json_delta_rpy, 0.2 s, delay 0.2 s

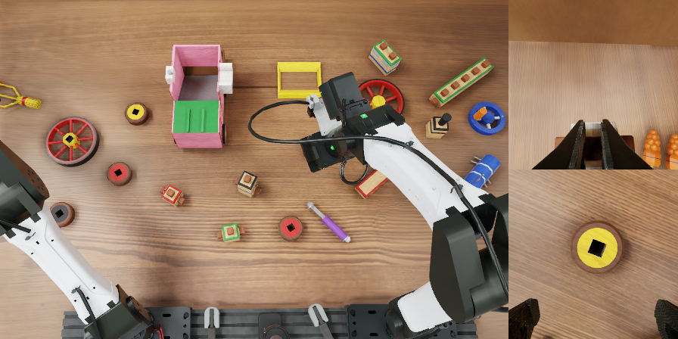R 336 -122 88, 25 12 -96, 36 -93 -3, 76. L 431 665 109, 4 72 -70, 100 -5 1, 12. Camera 20 23 905, 32 0 -95, -2 -100 -1

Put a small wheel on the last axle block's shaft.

{"right": {"position": {"x": 1.8, "y": 1.1, "z": -5.7}, "rotation": {"roll": -0.4, "pitch": 0.7, "yaw": 0.0}}, "left": {"grip": 0.00}}
